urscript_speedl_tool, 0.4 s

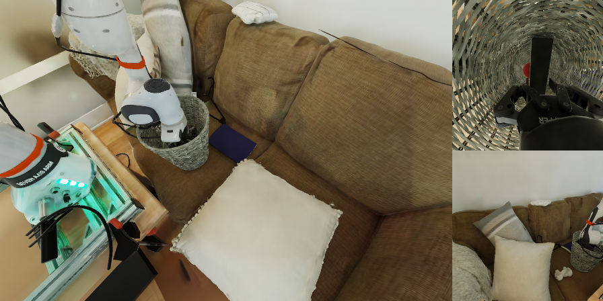R -250 630 384, -6 100 -2, 73 5 68, 57. Camera 719, -9 87 49, 99 10 0

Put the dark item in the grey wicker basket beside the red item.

speedl(in_tool([0.008, -0.006, -0.187, -0.01, 0.00, 0.01]), a=5)
rq_move(66)
